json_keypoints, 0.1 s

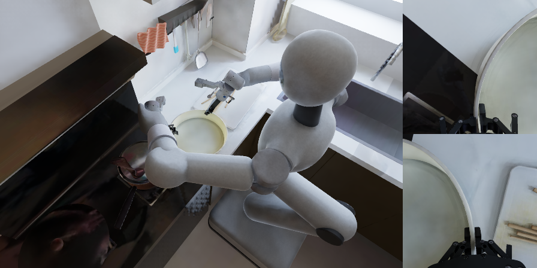R 440 -56 87, 35 30 -89, 34 -92 -18, 6. L 493 173 87, 2 -25 -97, -69 -70 17, 4. Camera -33 571 1105, 34 -42 -84, -77 -63 0
{"right": {"points": [398.3, -92.1, 193.7, 436.0, -43.7, 89.8, 444.7, -67.4, 85.0]}, "left": {"points": [491.2, 202.9, 203.4, 484.8, 164.8, 89.1, 501.4, 181.7, 85.1]}}

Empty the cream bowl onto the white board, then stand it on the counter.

{"right": {"points": [396.7, -91.9, 183.9, 434.8, -46.6, 79.1, 441.6, -65.0, 75.5]}, "left": {"points": [489.6, 203.1, 194.2, 484.0, 167.3, 79.4, 497.8, 181.3, 76.1]}}
